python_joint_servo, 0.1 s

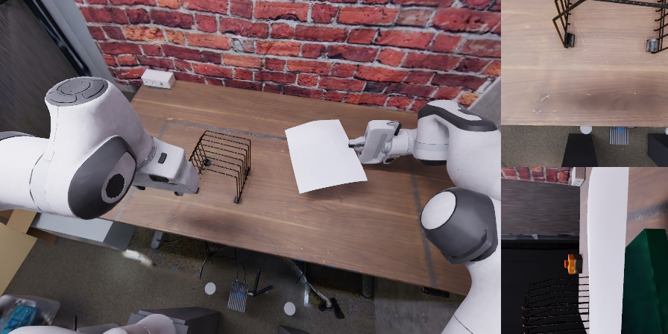R joints -22 59 7 -72 61 84 2, 675 -252 141, -9 97 -21, 1 -21 -98, 2. L joints 0 -39 0 -158 -1 119 45, 330 248 311, 0 -2 -100, 1 -100 2, 78. Camera 146 4 791, 50 9 -86, 19 -98 0
right.servo_j([-0.386, 1.028, 0.122, -1.256, 1.068, 1.470, 0.035])
right.gripper.move(0.002)
left.servo_j([0.001, -0.680, 0.004, -2.756, -0.017, 2.077, 0.785])
left.gripper.move(0.078)

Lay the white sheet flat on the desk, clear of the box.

right.servo_j([-0.428, 0.901, 0.113, -1.443, 1.097, 1.509, -0.020])
right.gripper.move(0.000)
